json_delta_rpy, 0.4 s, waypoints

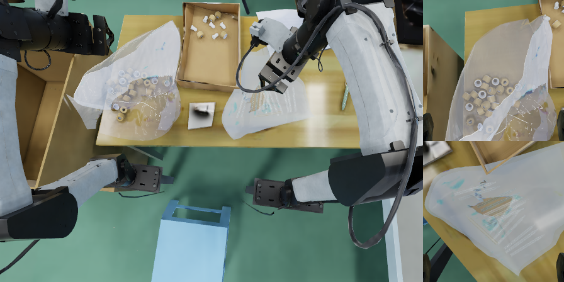R 294 -135 209, 6 18 -98, 89 -46 -3, 97. L 282 287 292, 57 0 -82, 0 -100 0, 98. Camera 4 -13 715, 19 2 -98, 12 -99 0

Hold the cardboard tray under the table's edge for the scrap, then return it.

{"right": {"position": {"x": 2.1, "y": -41.4, "z": 25.9}, "rotation": {"roll": 2.8, "pitch": -3.1, "yaw": -8.5}, "grip": 1.00}, "left": {"grip": 1.00}}
